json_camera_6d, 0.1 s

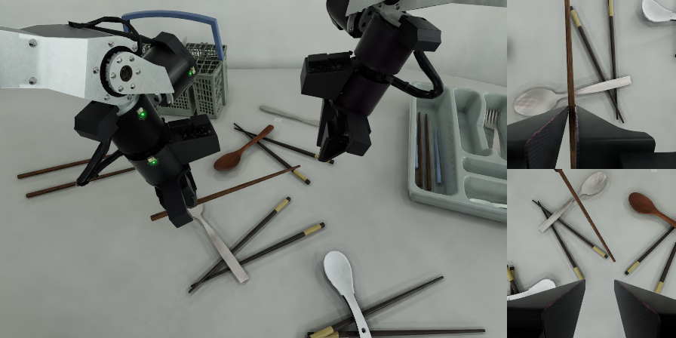R 104 -30 475, -26 65 71, 7 -72 69, 32. L -93 45 470, 23 60 76, 37 67 -64, 5. Camera 467, 0 -70 -72
{"right": {"position": [0.104, -0.030, 0.475], "rotation": [-0.963, -0.230, -0.140, 0.073, -0.722, 0.688], "gripper": 0.032}, "left": {"position": [-0.093, 0.045, 0.470], "rotation": [0.898, -0.435, 0.070, 0.374, 0.668, -0.643], "gripper": 0.005}}

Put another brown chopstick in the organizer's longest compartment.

{"right": {"position": [0.087, -0.016, 0.483], "rotation": [-0.965, -0.172, -0.196, -0.013, -0.718, 0.695], "gripper": 0.032}, "left": {"position": [-0.065, 0.016, 0.493], "rotation": [0.961, -0.245, -0.126, 0.091, 0.715, -0.693], "gripper": 0.000}}
